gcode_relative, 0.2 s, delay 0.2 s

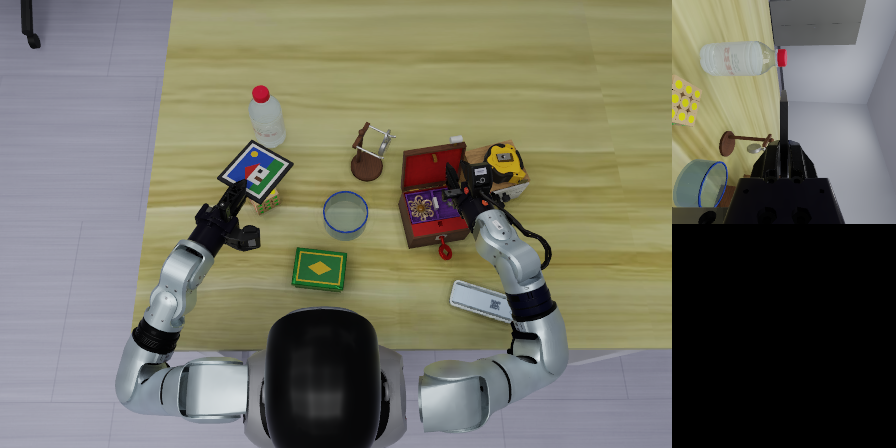R 385 -196 164, 91 22 -34, -22 98 4, 21. L 319 160 192, 91 -38 -17, 16 -7 98, 6. Camera -32 7 975, 35 0 -94, 4 -100 2

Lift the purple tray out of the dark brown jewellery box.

T1 G91 G1 X-11.4 Y3.1 Z-18.7 A-2.9 B6.4 C0.0 S20.2
T2 G91 G1 X0.0 Y0.0 Z0.0 A0.0 B0.0 C0.0 S0.0
